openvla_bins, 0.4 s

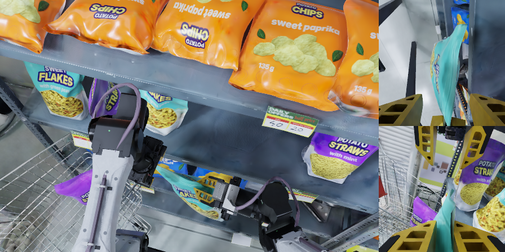R 25 145 910, -93 -30 20, 32 -94 11, 11. L -84 98 894, 24 34 91, 38 -89 24, 42. Camera 1059, 0 -45 -89

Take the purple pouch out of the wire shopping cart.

137 122 103 132 126 156 1 55 124 146 120 105 83 113
